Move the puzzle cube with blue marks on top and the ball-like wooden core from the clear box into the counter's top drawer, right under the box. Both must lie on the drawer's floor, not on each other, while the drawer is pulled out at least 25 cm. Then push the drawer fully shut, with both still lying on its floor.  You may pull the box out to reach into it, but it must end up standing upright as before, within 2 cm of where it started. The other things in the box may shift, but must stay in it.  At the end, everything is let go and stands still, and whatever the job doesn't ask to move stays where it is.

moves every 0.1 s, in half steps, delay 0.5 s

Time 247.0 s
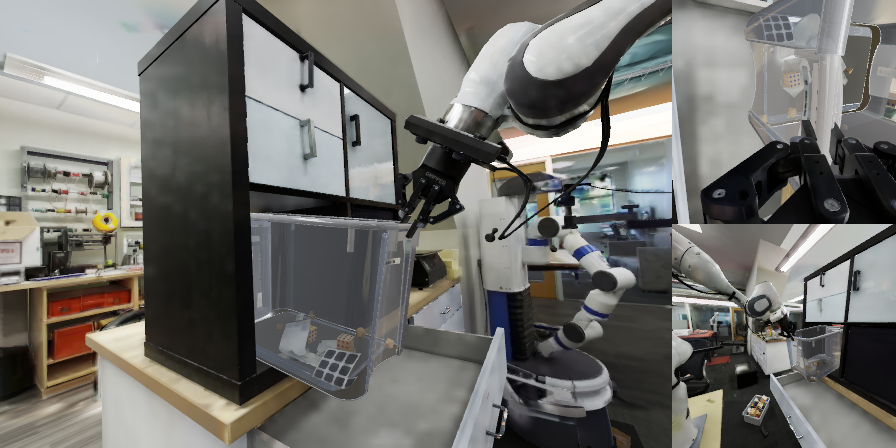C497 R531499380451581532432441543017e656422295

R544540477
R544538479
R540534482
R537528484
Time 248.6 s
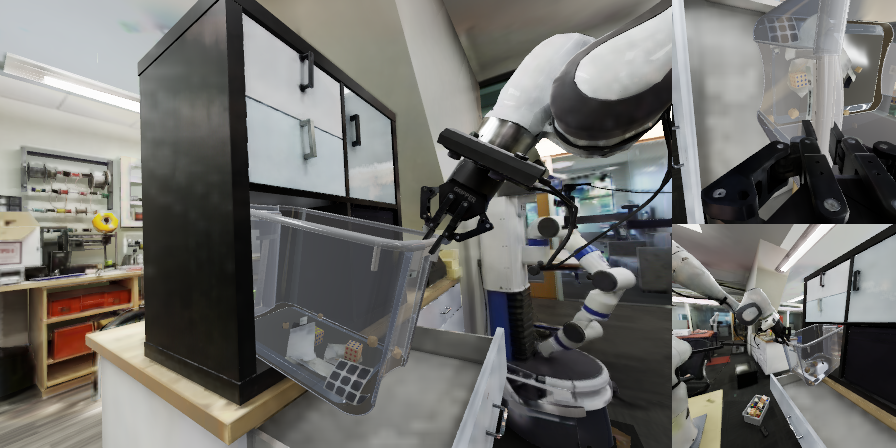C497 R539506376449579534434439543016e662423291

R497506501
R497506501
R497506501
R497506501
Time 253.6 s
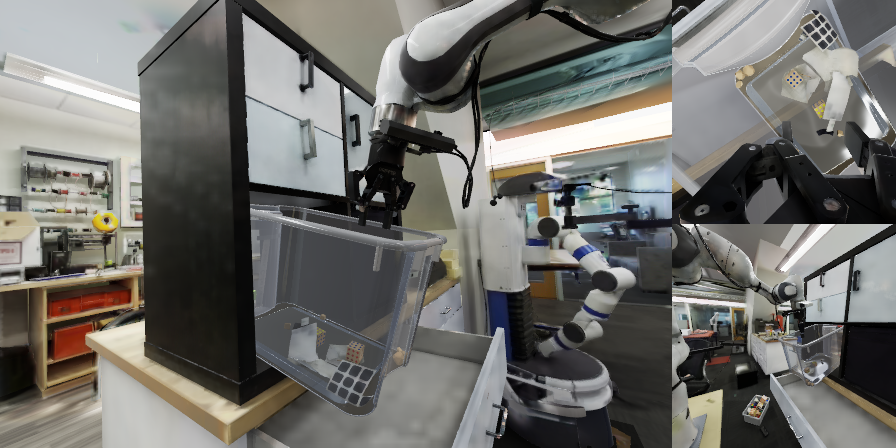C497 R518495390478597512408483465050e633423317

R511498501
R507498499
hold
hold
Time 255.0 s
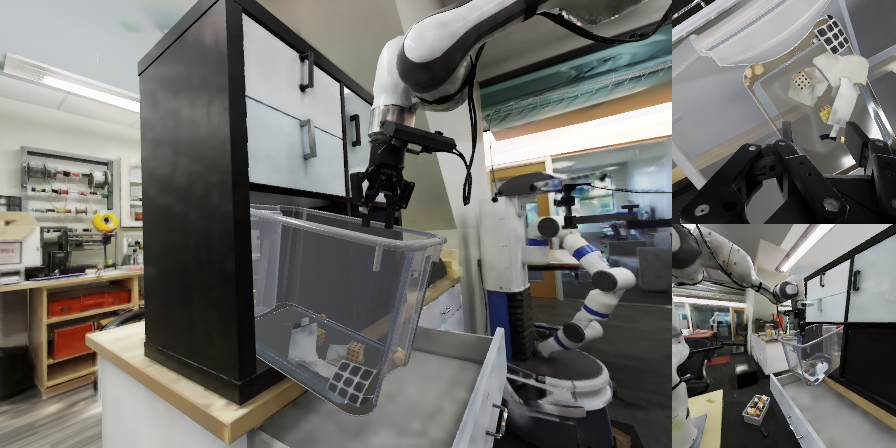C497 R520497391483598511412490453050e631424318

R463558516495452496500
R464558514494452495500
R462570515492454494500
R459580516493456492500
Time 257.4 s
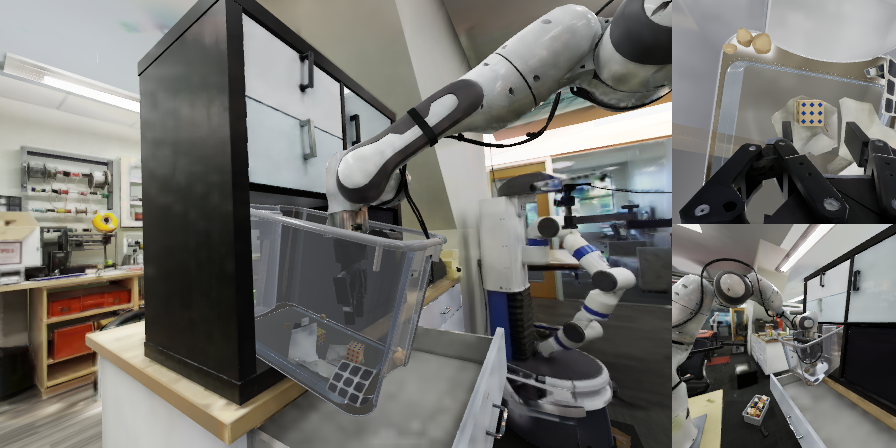C497 R507543398501600496460497408050e603444339

R495504502
R496504503
R497502501
hold
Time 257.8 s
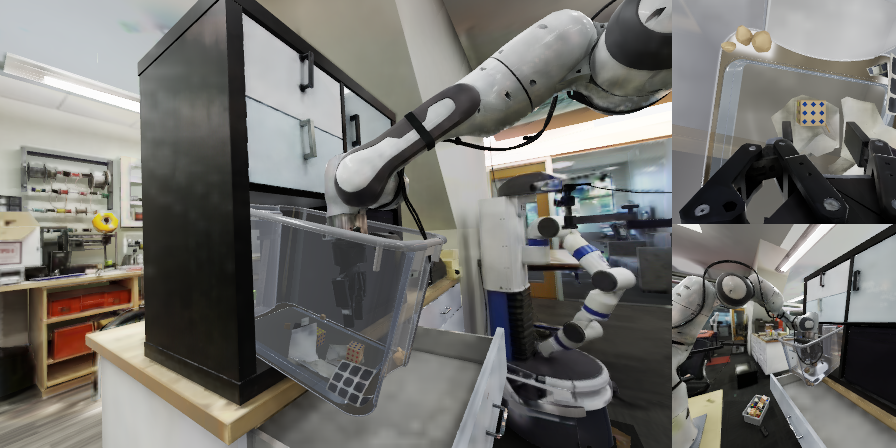C497 R506544398502600496460497408050e603445339

hold
hold
hold
hold
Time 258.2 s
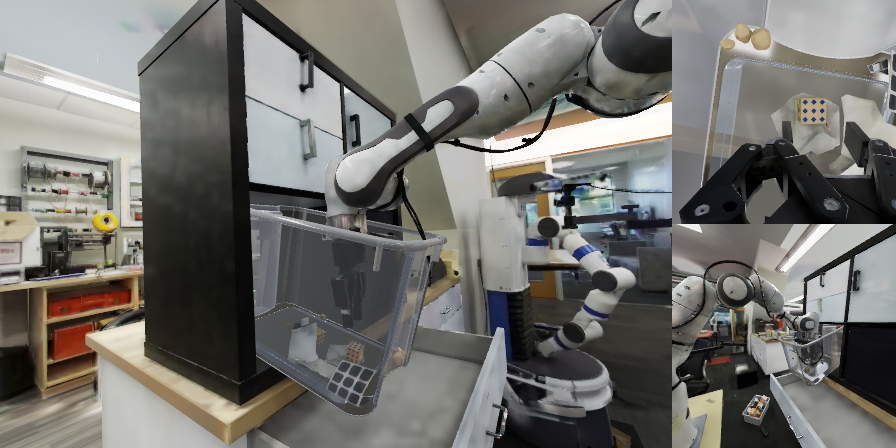C497 R506545399501600495460495409050e603445340

hold
R500530496
R500560491
R498578490
R497586492
R497572496
R498556499
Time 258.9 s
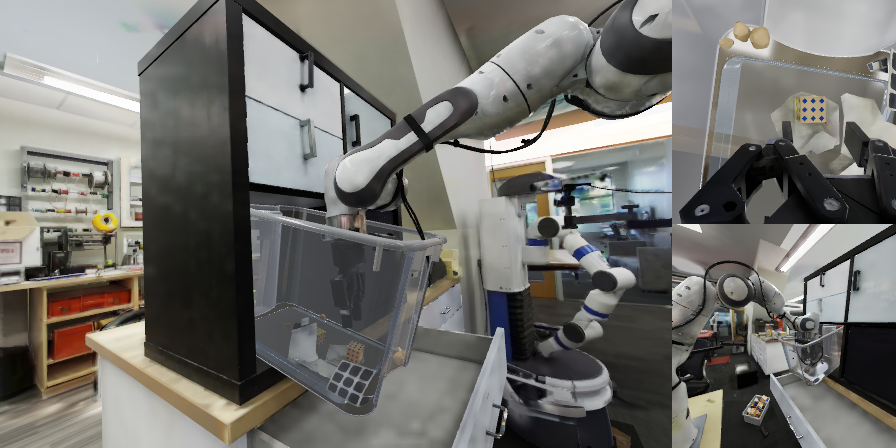C497 R505545399501600494459495409050e602446341

R497530501
R497514501
R498504499505500503460
R498502499505500503460
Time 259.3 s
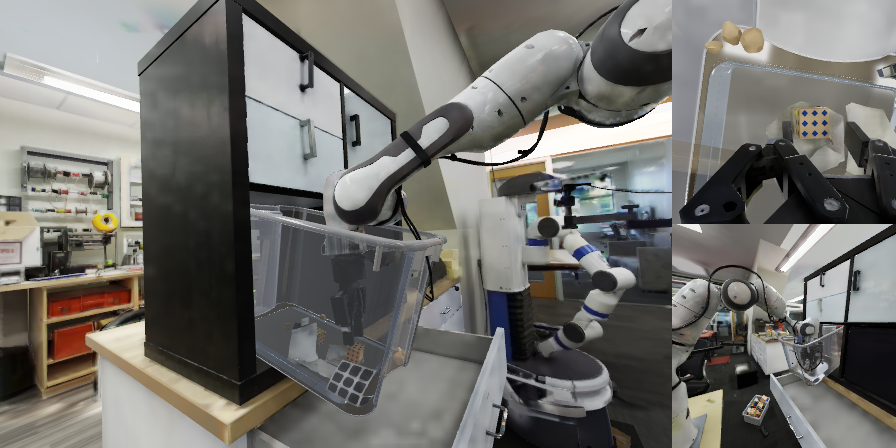C497 R506554397502600493459494409050e601448342

R498502499505500503460
R501502498504500502463
R504502497502500501471
R504502497502500501471
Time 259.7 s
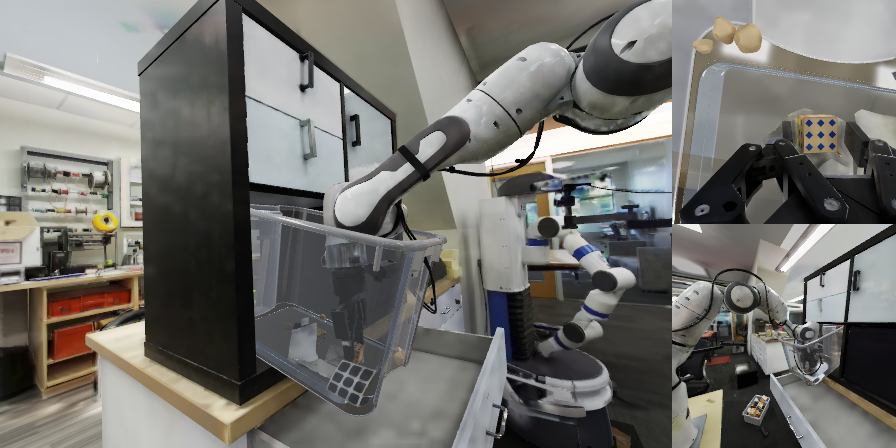C497 R505559397502600492459494409048e599450343

R504502497502500501471
R504502497
R505502498
R505502498
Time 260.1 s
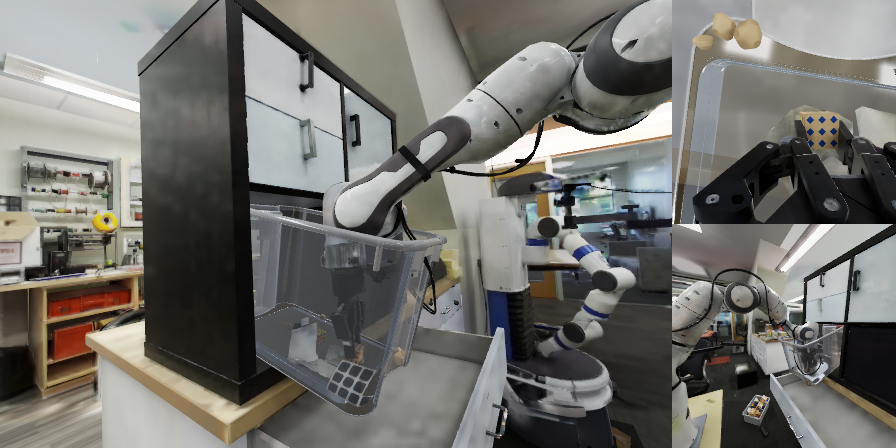C497 R505559397502600494459495409029e599450343

R505502498
R504474502
R503444504
R505414504
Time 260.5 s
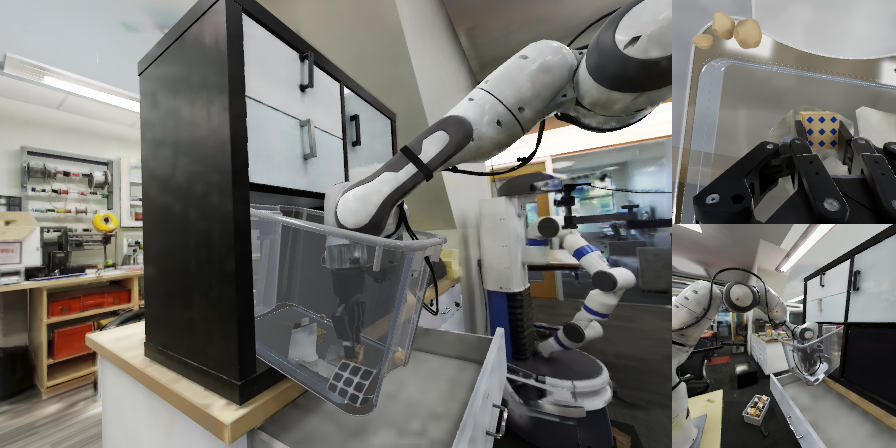C497 R505559397501600495459496409029e600449342

R509388504
R520368501501500503490
R529358501502500505490
R542354496503500508490
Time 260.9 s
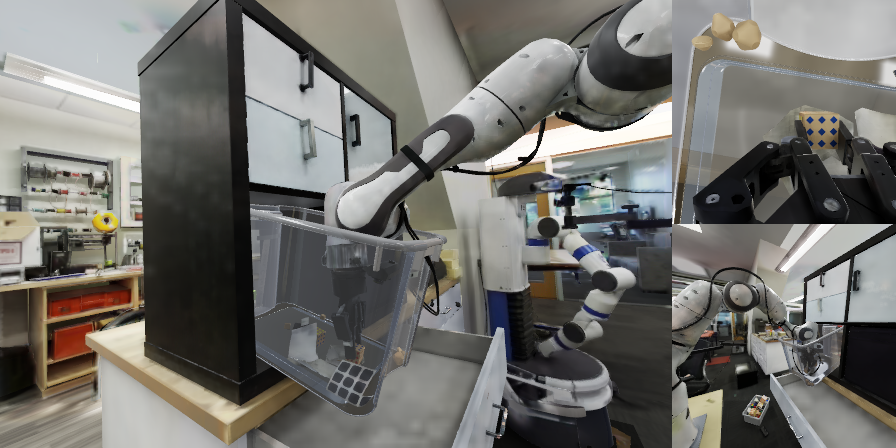C497 R505559397501600496459496409029e600448341

R556354490503500508490
R563356484501498507490
R565358481501498507490
R564358478499496506490
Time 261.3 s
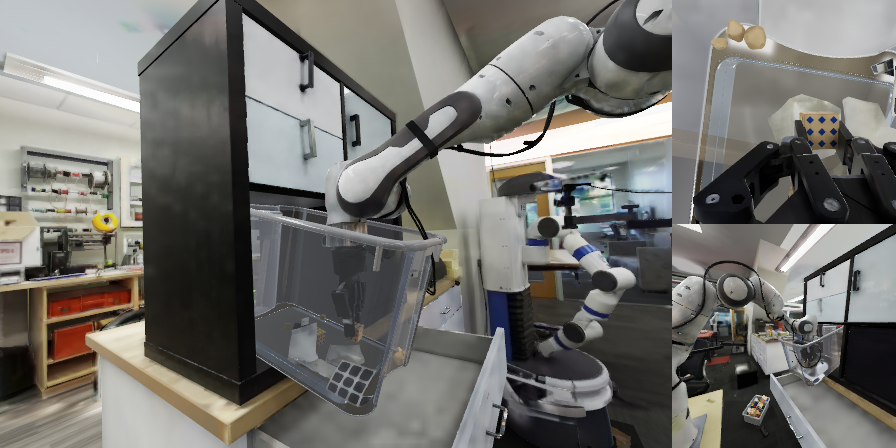C497 R505544398499600498459498409029e605443338

R562358477497496505490
R561360476498496504490
R558360477
R556360476496496503490
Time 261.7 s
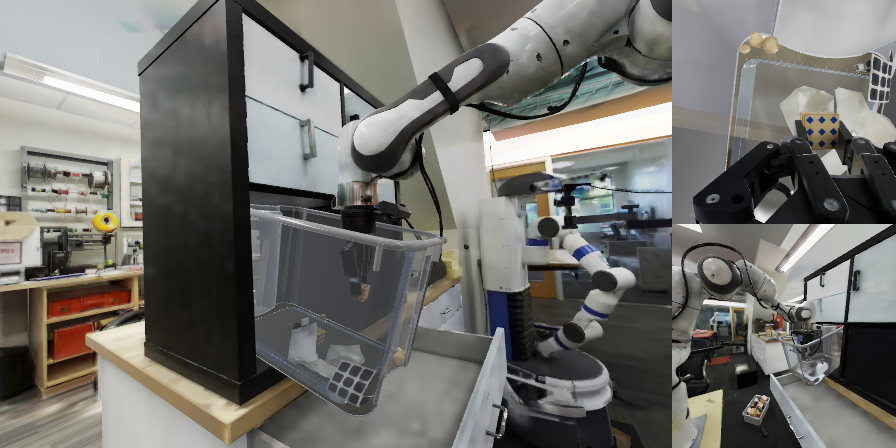C497 R512523398495600503458500409029e614434332

R554360480496496503490
R537396484495494502490
R519432489495494502490
R503466495493494501490
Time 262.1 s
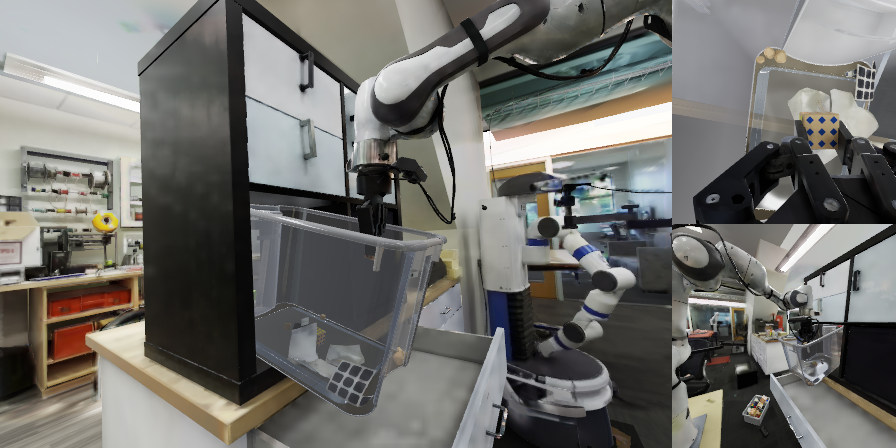C497 R519506397493600505457502410029e623428326

R495486497493494501490
R492490498493494501490
R492490498493494501490
R493490501493494501490
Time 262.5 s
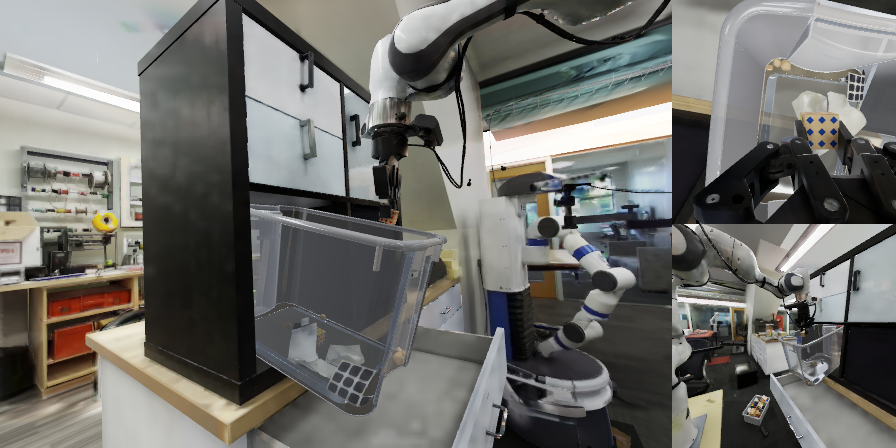C497 R528488394492599507456503410029e630424320

R492490503496496500490
R491492505
R490496502
R494498499
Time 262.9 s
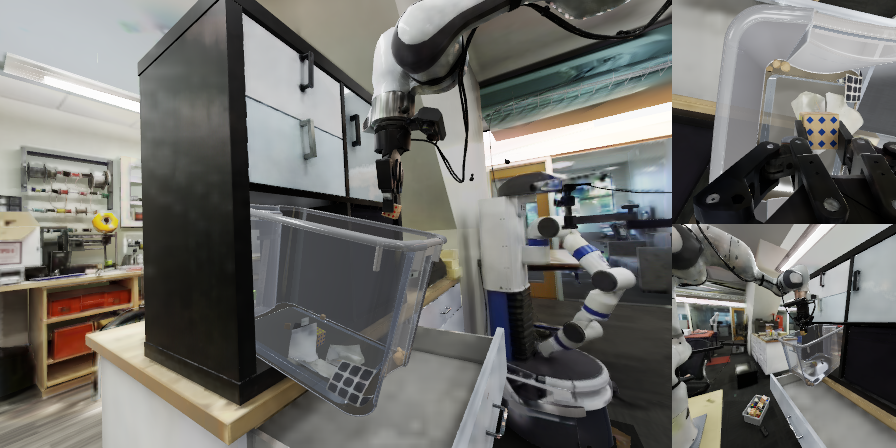C497 R528487394492599507457503410029e631424320

hold
hold
hold
hold
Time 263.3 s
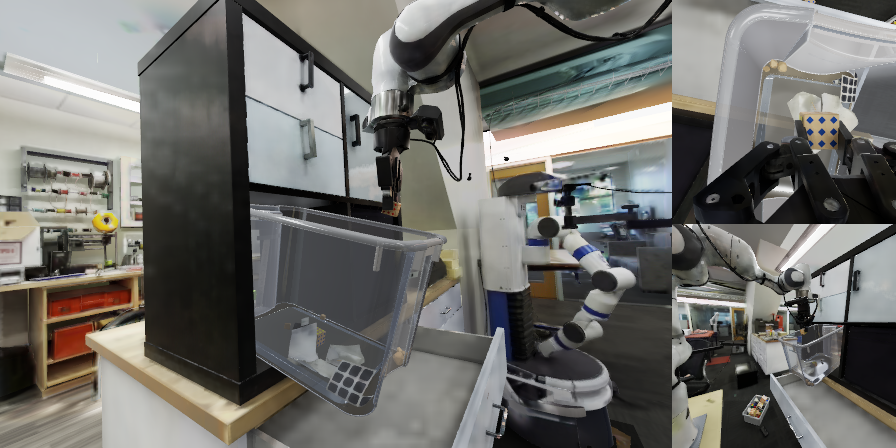C497 R527486394492600504459500409029e630425321

hold
hold
R519486529
R537474560
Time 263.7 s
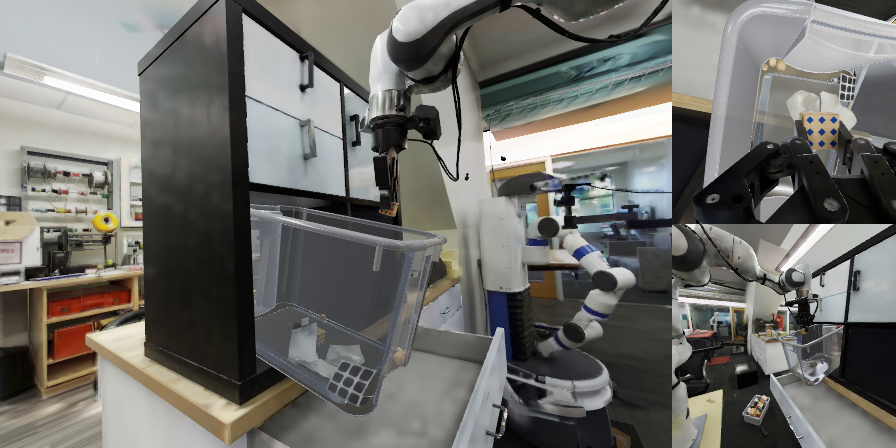C497 R527486394492600504459500409029e630425322

R558458595
R568450620
R575464630
R574482632496498498490
R576522619494498495490
R575554610492498489490
R573588591491498487490
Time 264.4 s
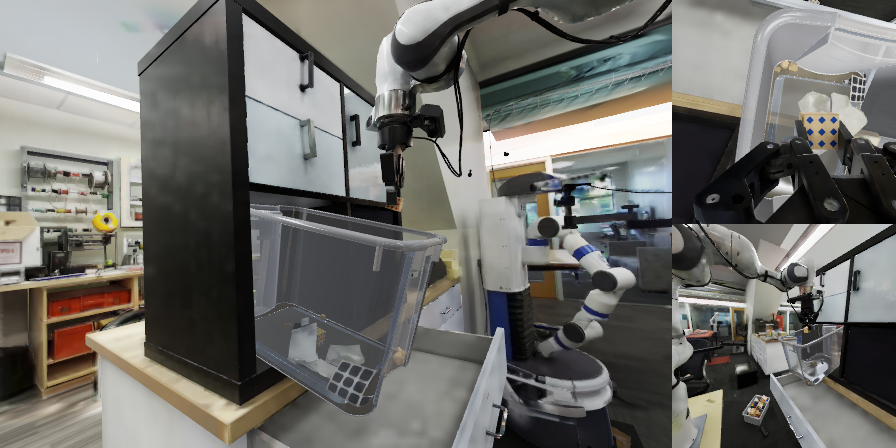C497 R534481404492600504458501409029e630425324

R571608577491498487490
R572618566491498487490
R575624561494498486490
R578626560494498486490
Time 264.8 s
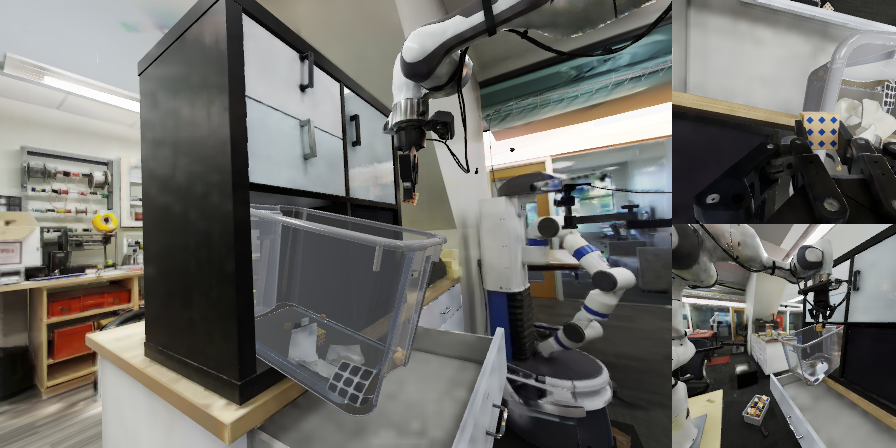C497 R548480423494600503458500409029e629427330

R580626564496498485490
R579630565499496484490
R577632566501496485490
R571636564501496485490
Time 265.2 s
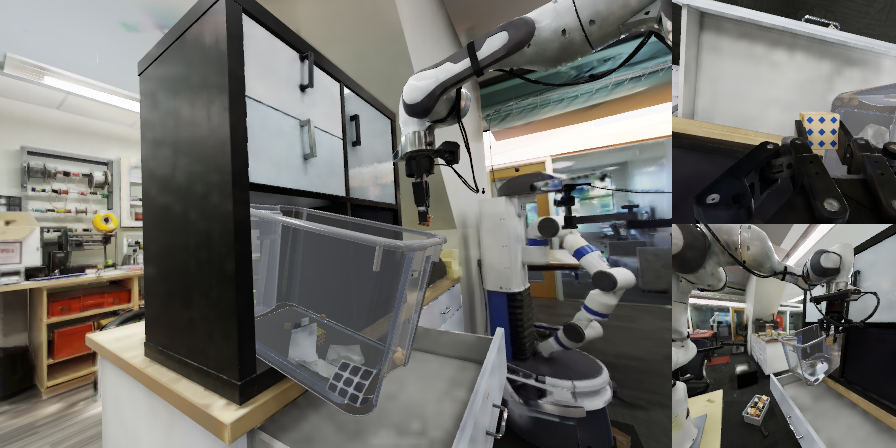C497 R559494432501600496458497409029e628430337

R566640561502496487490
R559644558503496488490
R555648556503496488490
R546650551504496491490
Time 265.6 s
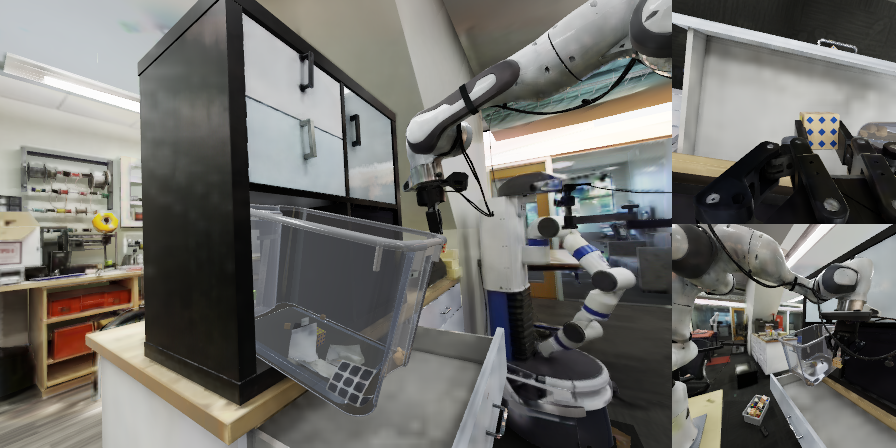C497 R572515441508599489457493410029e626435345

R541652549506494492490
R533654547507494495490
R529656545507494495490
R526656544507496495490
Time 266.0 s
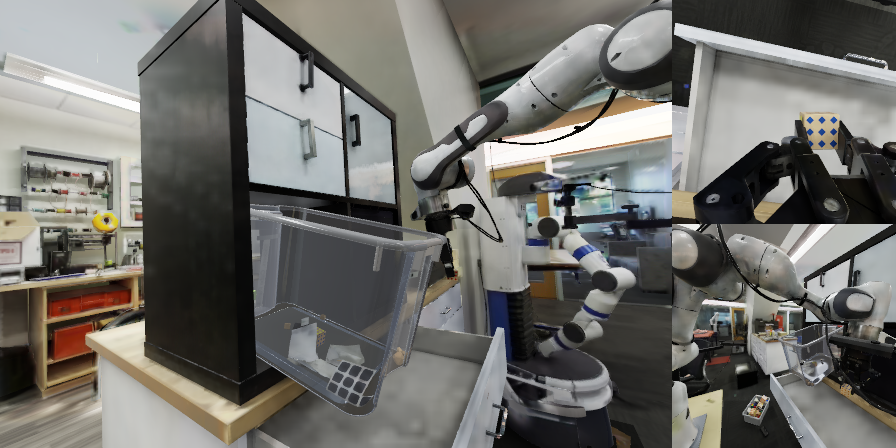C497 R580533447512598486457493410029e624440352

R524656543507496495490e470576548
R519650543509494495490e469580545
R513644542508494497490
R503628535508494497490
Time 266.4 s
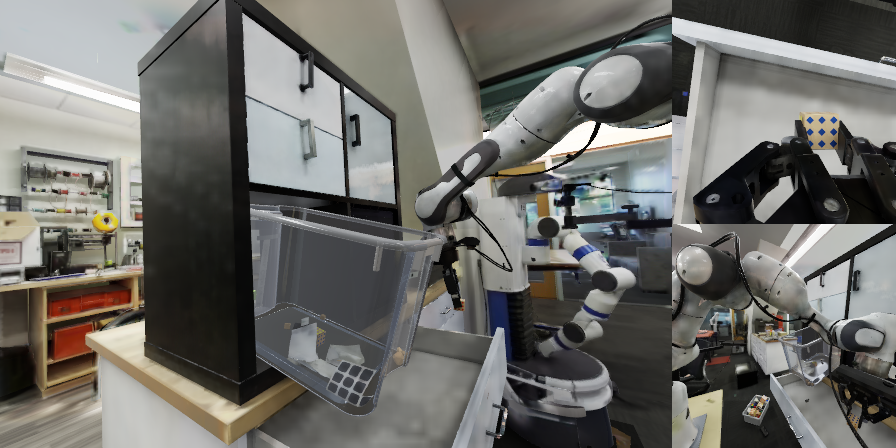C497 R585558453513598485456492410029e622449361

R496616527507496499490
R493590523506496501490
R492570521506498501490
R493552519506498501490
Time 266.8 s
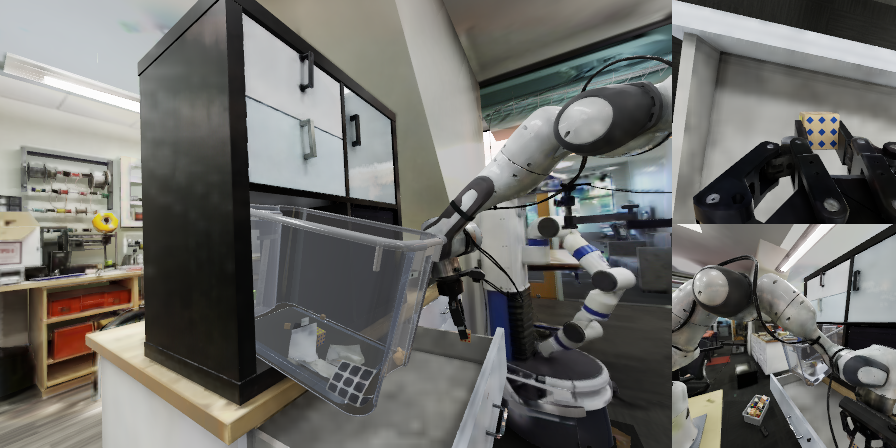C497 R590582457515598485457493410029e619460368

R493540519506498501490
R496526518506498501490
R496516518506498501490
R497508516506498501518
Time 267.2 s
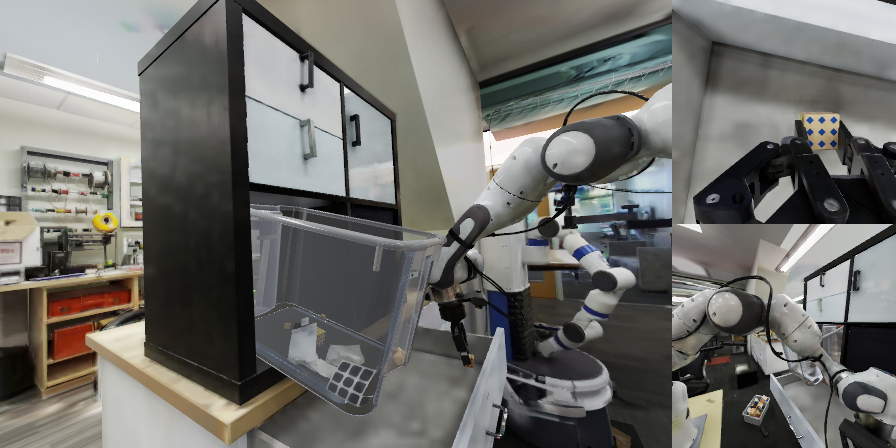C497 R590597458516598486457494410029e617469373

R497504516506498501518
R496504513506498501518
R497506512506498501511
R498506508
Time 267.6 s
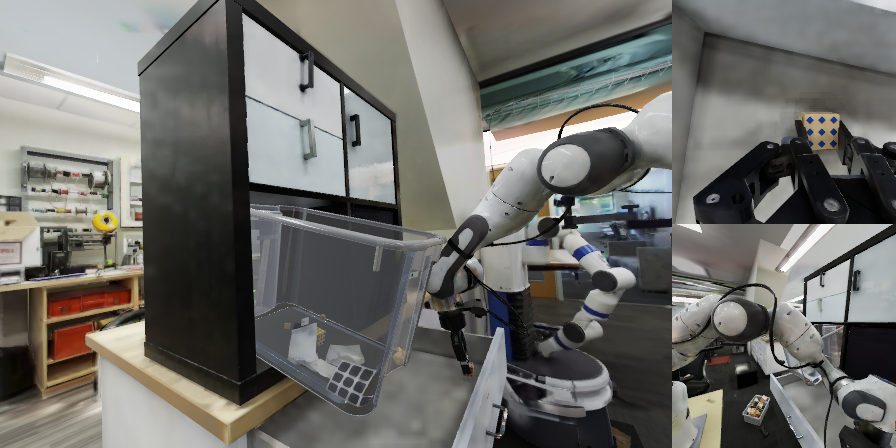C497 R590602458516598486457494410029e616472374

R500506504
hold
hold
hold
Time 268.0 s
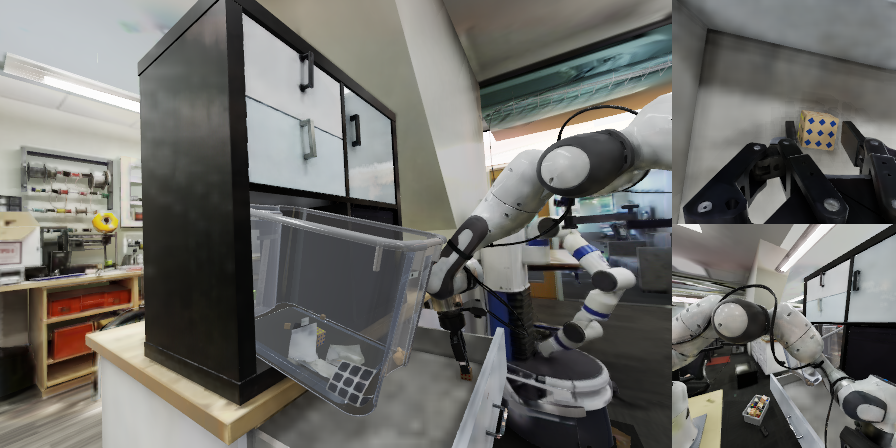C497 R589601459515598487457494410046e616473374

hold
hold
hold
R502462496
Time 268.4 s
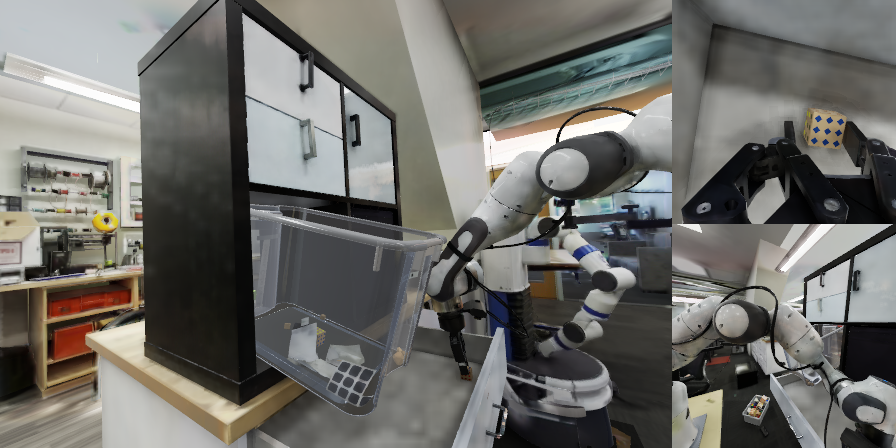C497 R589602460515598488458496409047e616473374

R502428496
R500384496
R503350490
R505332480
R509326473495500497500
R510374469495500497500
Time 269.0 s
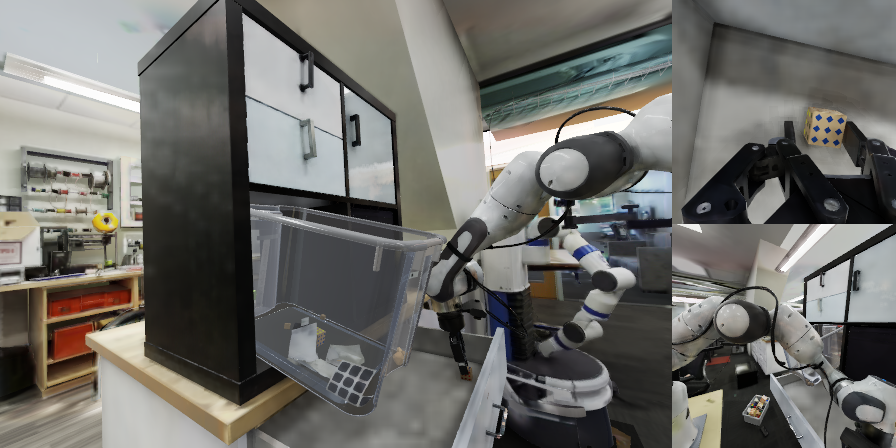C497 R589602461516598489458497409047e615472374

R513426469493500496500
R515470469494500495500
R516496472494500495500
R514500476495500496500
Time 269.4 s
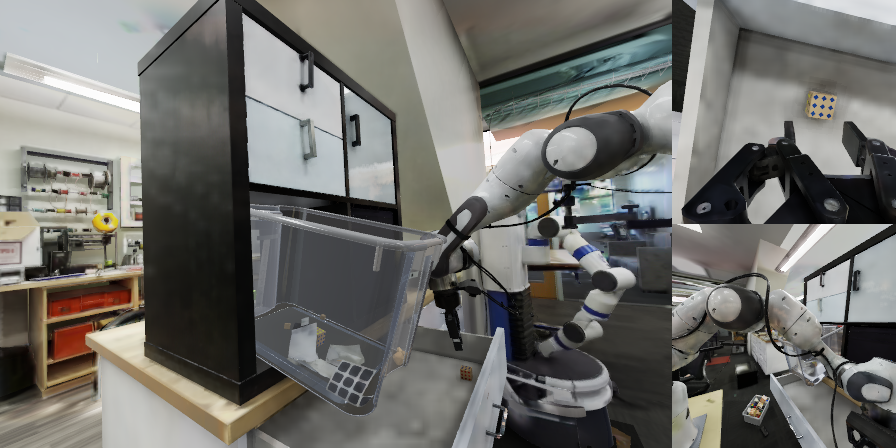C497 R587580464514599491458498409047e617464370

R511494481
R509490486
R507486490
R507486495
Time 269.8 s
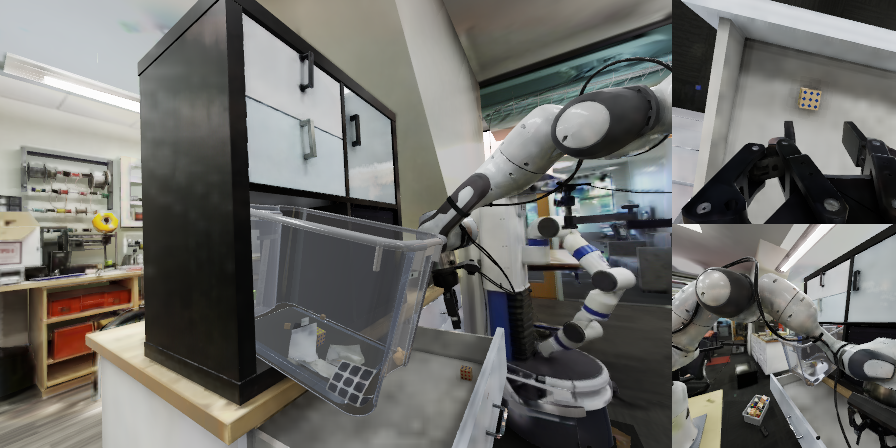C497 R587572463514599490458497409047e619458367

R506490496
R504496500
hold
R502504501
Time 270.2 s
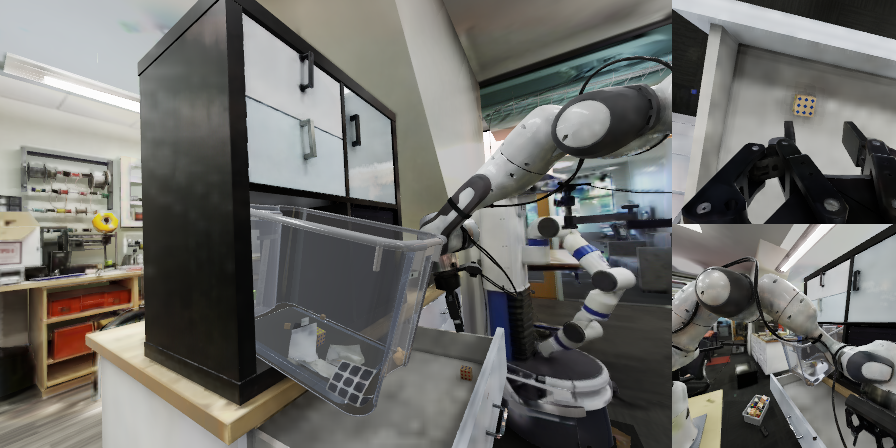C497 R588572461515598489458496409047e619457366

R499504502
R498504504
R498502504
R498502504
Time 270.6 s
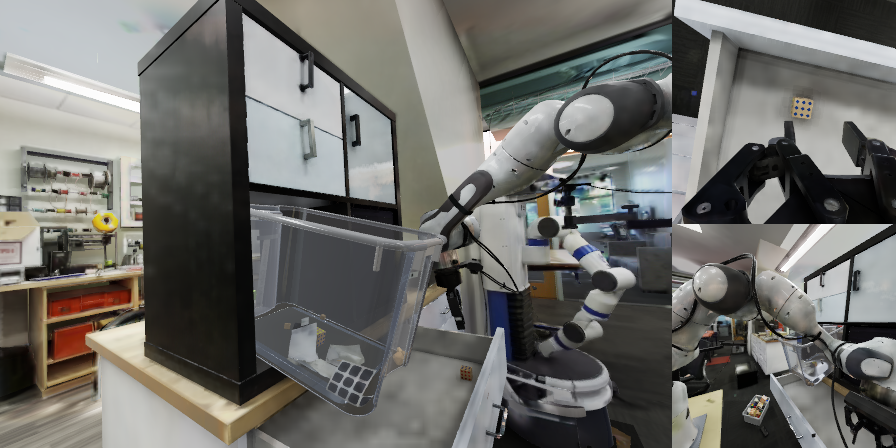C497 R589570460515598489458496409047e619456366

R498502504
R498502504
R498502504
R497456501504514500500
R498410499509530500500
R498366495513542500500
